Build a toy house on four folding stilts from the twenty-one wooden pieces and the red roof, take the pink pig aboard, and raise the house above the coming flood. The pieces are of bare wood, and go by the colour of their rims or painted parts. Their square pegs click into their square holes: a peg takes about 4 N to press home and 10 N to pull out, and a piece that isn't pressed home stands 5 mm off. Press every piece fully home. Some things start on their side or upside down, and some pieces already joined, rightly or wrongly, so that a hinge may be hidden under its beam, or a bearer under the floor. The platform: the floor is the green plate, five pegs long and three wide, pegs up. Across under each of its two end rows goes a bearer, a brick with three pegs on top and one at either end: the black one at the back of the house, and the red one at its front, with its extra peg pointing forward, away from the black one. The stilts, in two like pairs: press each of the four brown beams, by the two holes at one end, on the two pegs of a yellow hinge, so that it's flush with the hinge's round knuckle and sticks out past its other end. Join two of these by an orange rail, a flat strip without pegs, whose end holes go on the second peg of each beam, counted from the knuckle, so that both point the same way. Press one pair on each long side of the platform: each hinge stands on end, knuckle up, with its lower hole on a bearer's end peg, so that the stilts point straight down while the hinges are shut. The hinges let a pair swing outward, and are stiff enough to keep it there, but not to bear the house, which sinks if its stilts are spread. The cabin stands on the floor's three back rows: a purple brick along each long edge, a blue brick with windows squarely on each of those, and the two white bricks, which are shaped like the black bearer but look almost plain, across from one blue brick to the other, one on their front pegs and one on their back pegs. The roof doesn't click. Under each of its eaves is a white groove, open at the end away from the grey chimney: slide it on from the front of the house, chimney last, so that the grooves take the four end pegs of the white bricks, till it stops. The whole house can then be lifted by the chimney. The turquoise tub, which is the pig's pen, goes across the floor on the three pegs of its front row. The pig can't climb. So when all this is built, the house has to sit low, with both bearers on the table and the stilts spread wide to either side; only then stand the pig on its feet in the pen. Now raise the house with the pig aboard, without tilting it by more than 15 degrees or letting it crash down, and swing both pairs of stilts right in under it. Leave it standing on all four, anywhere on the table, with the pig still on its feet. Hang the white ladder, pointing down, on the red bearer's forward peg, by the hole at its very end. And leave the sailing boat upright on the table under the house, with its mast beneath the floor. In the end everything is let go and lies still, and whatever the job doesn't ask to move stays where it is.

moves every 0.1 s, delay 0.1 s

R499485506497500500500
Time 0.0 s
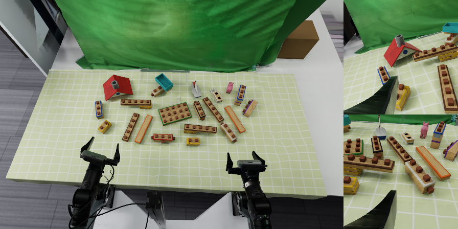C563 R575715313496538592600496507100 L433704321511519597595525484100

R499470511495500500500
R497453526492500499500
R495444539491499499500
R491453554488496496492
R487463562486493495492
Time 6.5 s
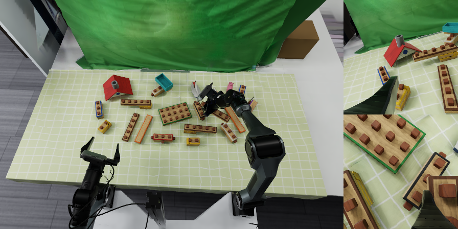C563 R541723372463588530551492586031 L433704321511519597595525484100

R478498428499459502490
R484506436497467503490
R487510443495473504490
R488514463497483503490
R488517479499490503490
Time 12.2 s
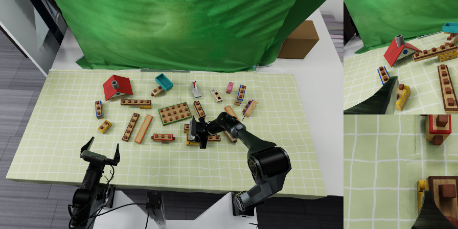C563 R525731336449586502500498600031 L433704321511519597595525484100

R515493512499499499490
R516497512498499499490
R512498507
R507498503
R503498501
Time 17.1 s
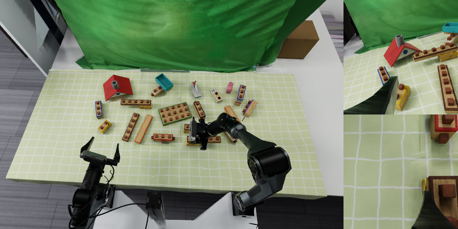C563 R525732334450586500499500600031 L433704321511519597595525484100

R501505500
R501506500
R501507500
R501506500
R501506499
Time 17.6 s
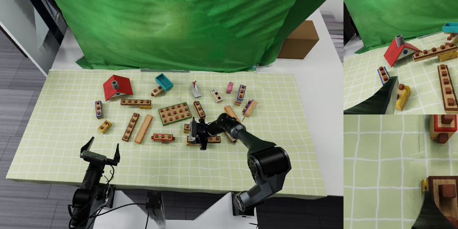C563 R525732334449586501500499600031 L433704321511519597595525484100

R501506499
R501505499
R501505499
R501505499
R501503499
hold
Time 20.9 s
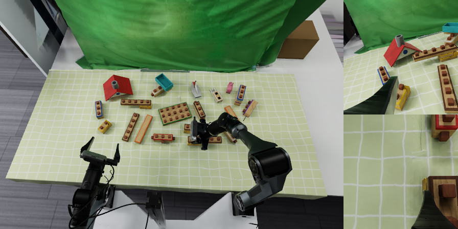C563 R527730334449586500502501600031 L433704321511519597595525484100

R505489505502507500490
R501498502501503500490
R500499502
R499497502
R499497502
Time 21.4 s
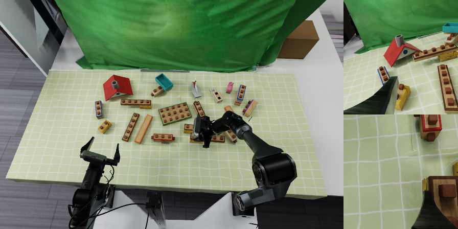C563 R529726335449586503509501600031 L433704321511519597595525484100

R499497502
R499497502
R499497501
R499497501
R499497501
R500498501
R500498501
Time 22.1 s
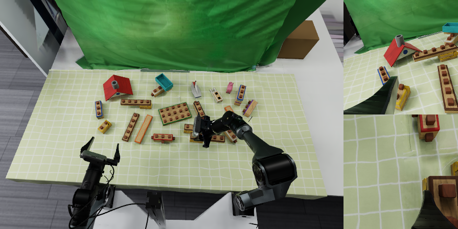C563 R529726336449586504510501600031 L433704321511519597595525484100

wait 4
R496500494
R492501487
R490504481
R490507478
R490509479
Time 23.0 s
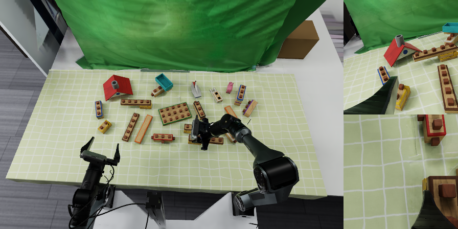C563 R526725332449586505509499600031 L433704321511519597595525484100

R490510481
R491511482
R492511483
R493511484
R493512486
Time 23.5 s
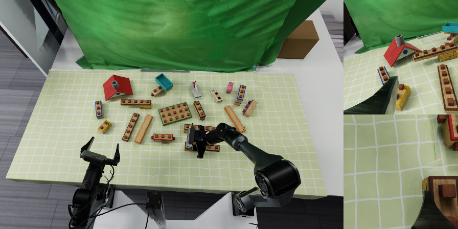C563 R522729324450586505509499600031 L433704321511520597595525484100

R495511488
R496510490
R497508493
R499507495
R500507496
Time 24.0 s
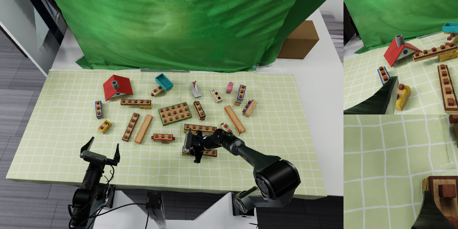C563 R520732321449586506511500599031 L433704321511520597595525484100

R500508496
R500508496
R501508496
R502509496
R502509496
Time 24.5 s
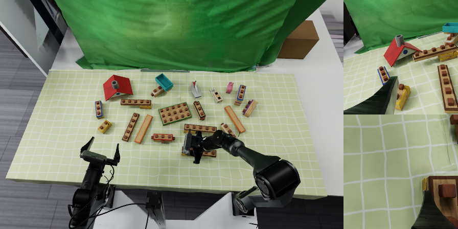C563 R519733321449585507511499599031 L433704321511520597595525484100

R502509497
R501509497
R501508497
R502507496
R502507496
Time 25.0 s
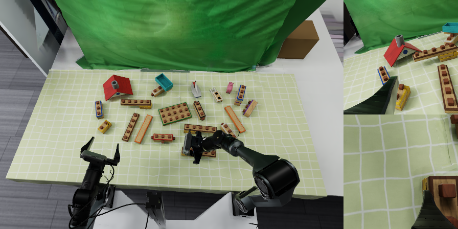C563 R519733321449585507511499599031 L433704321511520597595525484100

R502507496
R502506497
R501503499
hold
hold
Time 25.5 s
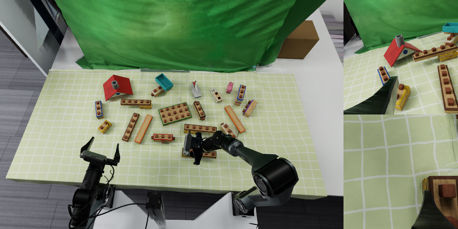C563 R519735320449586505510500599031 L433704321511520597595525484100

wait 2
R500500500501500500515
R500500500501500500515
R500500500501500500512
hold
R506483500
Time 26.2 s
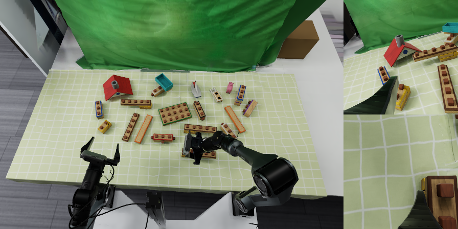C563 R519735320449586506510499599044 L433704321511520597595525484100

R513466502
R518456525503508500500
R521453548505515500500
R531464564504523498500
R541474568501527496500
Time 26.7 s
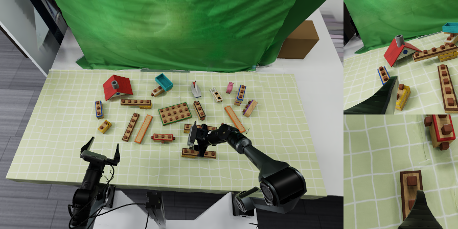C563 R525723329450586514520495598044 L433704321511520597595525484100

R555492561495530494506
R563507554490532492506
R570515545488533492506
R574517540488533492500
R578515535489533493505
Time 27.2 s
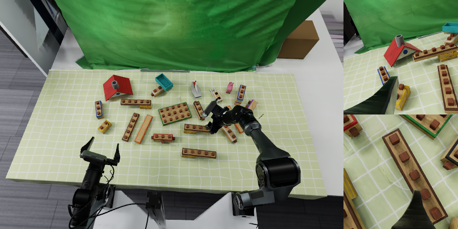C563 R549722353467591526560499580051 L433704321511520597595525484100

R580512532491533493500
R575507527493530493500
R570503523495527493500
R549508516497519495500
R531514511498512497500
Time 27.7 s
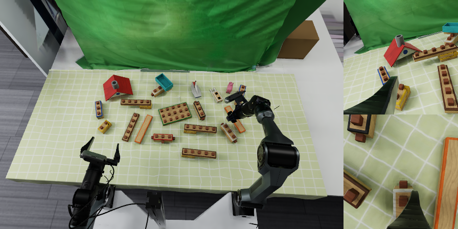C563 R579727363486596525588500548055 L433704321511520597595525484100

R515512506499506498500
R508505506501503499500
R506499505
R506498504
R505498504
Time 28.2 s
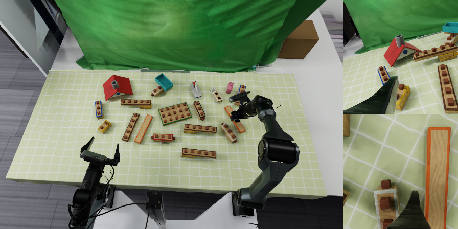C563 R583731364488596524590501543055 L433704321511520597595525484100

R505499504
R504499503
R503498503
R502498502
R501499502
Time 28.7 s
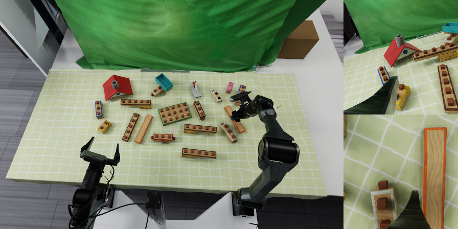C563 R584730365489596524591500542055 L433704321511520597595525484100

hold
hold
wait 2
R500509501500500499509
R500519503499500499509
R499526504
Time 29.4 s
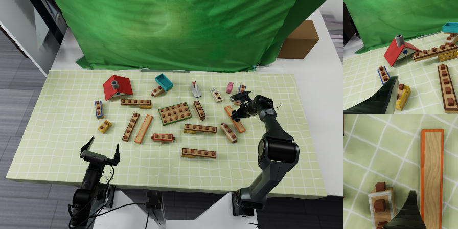C563 R585731366490596525591499541061 L433704321511520597595525484100

R496529502
R495527500
R494524499
R494518498
R494515498
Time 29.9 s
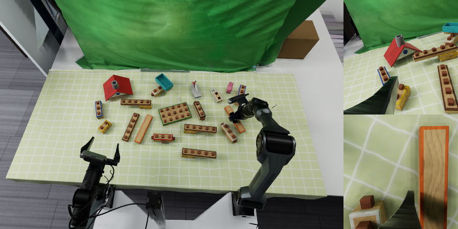C563 R585741368491596525592498540063 L433704321511520597595525484100

R494510497499498501490
R494506496499498501490
R494504495499499501495
R494504495
R495504495
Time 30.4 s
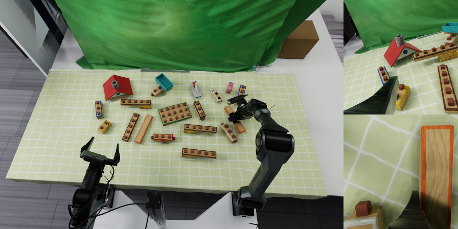C563 R585743369491596525591498541055 L433704321511520597595525484100

R495503495
R496502496499499501460
R497501498500499501460
R498500499500499500460
R499500499500500500470
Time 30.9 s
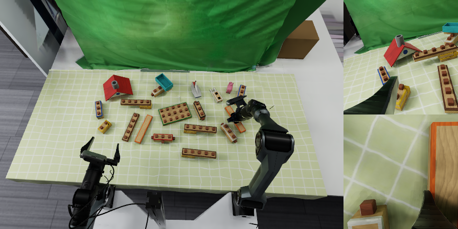C563 R584744368490597524591499542031 L433704321511520597595525484100

R500500499500500500470
R500500499500500500470
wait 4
R500485499
R500470499
R482455501501503501490
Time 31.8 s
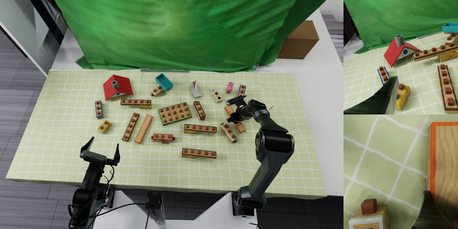C563 R583743368490596524591499542031 L433704321511520597595525484100

R467444506504505501490
R452445501504507501490
R445449494503509502490
R444461479499512502490
R445470468496513501490
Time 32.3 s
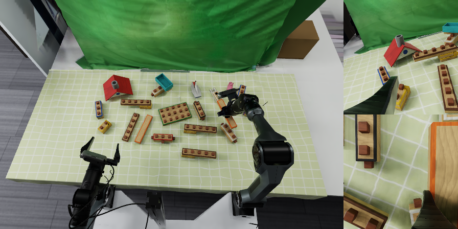C563 R566725366489596526594501535031 L433704321511520597595525484100

R450477458494515499490
R454482451493517498490
R461484446494519497490
R466482444496521496490
R474480449500521496490
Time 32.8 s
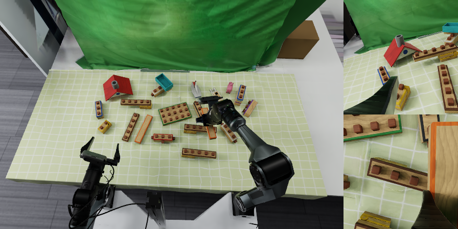C563 R542717347494598520599503516031 L433704321511520597595525484100

R480478454503520497490
R488479466505518498490
R493480474506515499490
R499486487504510499490
R503491496503506498490
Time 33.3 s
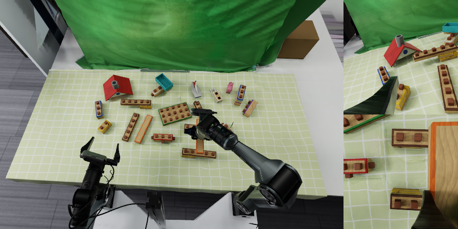C563 R532710330500597523600501494031 L433704321511520597595525484100

R505494502502503498490
R505494503502502498490
R505495503
R505495503
R503495503
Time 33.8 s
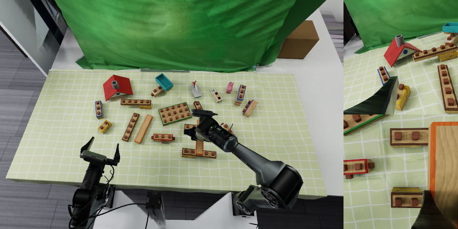C563 R532709329502597524600500491031 L433704321511520597595525484100

R502496503
R500496502
R499497502
R499498501
hold
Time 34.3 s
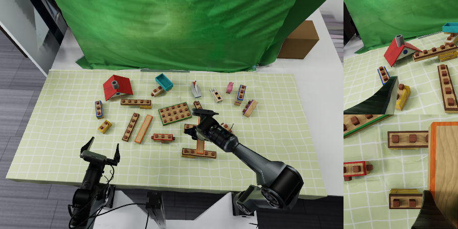C563 R533708330503597525600499490031 L433704321511520597595525484100

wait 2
R492512504
R485523508
R480537510
R476546511
R485545509
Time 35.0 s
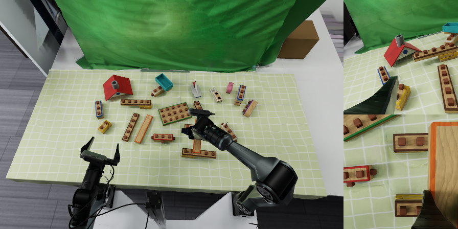C563 R529714332503597526599500489031 L433704321511520597595525484100

R494540507
R499527504
R501516502
R502510501
R502509500
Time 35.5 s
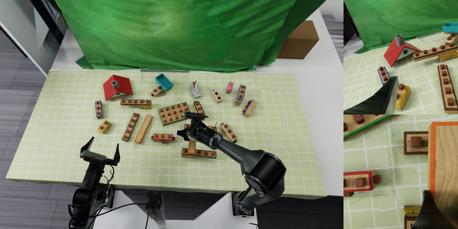C563 R526724334503597526600500490031 L433704321511520597595525484100

R503509500
R503509500
R502507500
R501504500
hold
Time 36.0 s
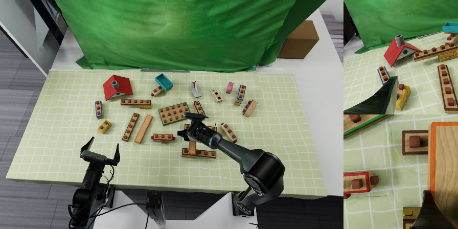C563 R526726335503597525599499490031 L433704321511520597595525484100

hold
hold
R502504501
R504508502
R504508501
R502506501
